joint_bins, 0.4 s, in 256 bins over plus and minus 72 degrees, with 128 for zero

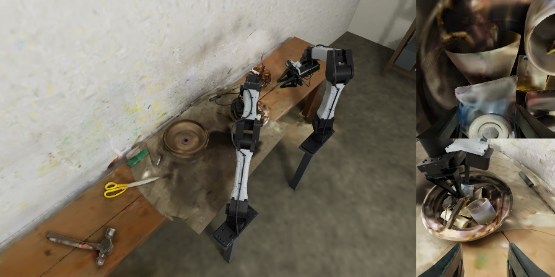R joints -39 99 68 -80 -64 -113, 290 -346 159, 44 80 -41, 88 -48 0, 37. L joints -54 148 143 -69 -2 -10, 338 -139 60, 20 -21 -96, -69 -73 1, 45. Camera -227 701 1182, 42 -42 -80, -71 -70 0

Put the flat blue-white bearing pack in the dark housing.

128 128 128 128 128 128 95 128 128 127 129 128 128 152
